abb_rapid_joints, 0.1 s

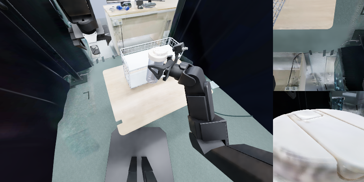R joints -12 14 8 -116 -43 27 50, 521 -61 289, 61 78 -14, 79 -62 -5, 67. L joints 113 -35 -110 102 -13 -79 4, 596 218 336, 39 16 -91, -37 93 1, 99. Torso joints 100. Base. Camera 218 24 544, 50 0 -86, 0 -100 0
T_ROB_R: MoveAbsJ [-12.2,13.8,8.3,-116.2,-43.2,26.6,50.0], vmax, fine, tool0;
T_ROB_R: g_MoveTo 66.8;
T_ROB_L: MoveAbsJ [112.8,-34.9,-110.0,102.4,-12.9,-78.9,4.3], vmax, fine, tool0;
T_ROB_L: g_MoveTo 99.4;
Set_torso [100.0];
Set_base [0.0,0.0,0.0];

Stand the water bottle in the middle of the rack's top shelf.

T_ROB_R: MoveAbsJ [-16.8,15.8,5.9,-118.7,-47.9,22.5,55.2], vmax, fine, tool0;
T_ROB_R: g_MoveTo 52.4;
T_ROB_L: g_MoveTo 99.2;
Set_base [0.0,0.1,0.0];
